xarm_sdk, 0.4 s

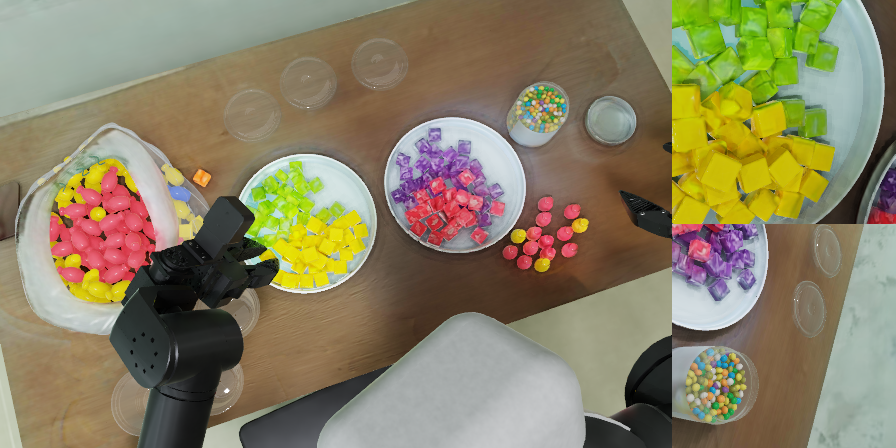R 267 -453 204, 77 29 -57, 34 -94 -2, 92. L 386 64 70, 11 -54 -83, -93 -35 11, 21. Camera 165 47 1105, 21 -9 -97, -41 -91 0
right.set_servo_cartesian([266.6, -452.7, 204.3, -177.7, -55.0, 18.2])
right.set_gripper_position(850)
left.set_servo_cartesian([386.4, 64.5, 69.7, 172.5, -32.9, -65.2])
left.set_gripper_position(190)

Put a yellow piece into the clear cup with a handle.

left.set_servo_cartesian([390.2, 73.4, 111.2, 186.3, -28.3, -90.8])
left.set_gripper_position(97)
